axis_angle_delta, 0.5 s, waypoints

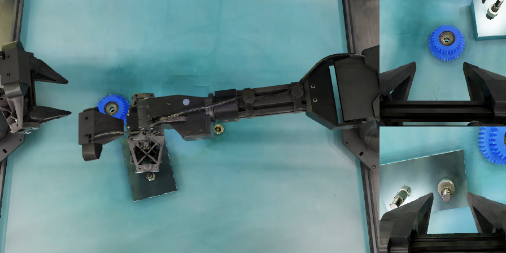R -45 90 84, -2 15 -99, 100 9 -1, 44. L 36 258 132, 12 -67 -73, -98 -18 0, 63. Camera -173 11 805, 22 -3 -98, 1 -100 3

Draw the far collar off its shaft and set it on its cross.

right position: -0.5 0.4 -3.0; rotation: 0.99 0.02 0.12 1.2; gripper: 4.5
left position: 0.0 0.1 -0.2; rotation: 0.21 -0.43 -0.88 0.4; gripper: 6.4
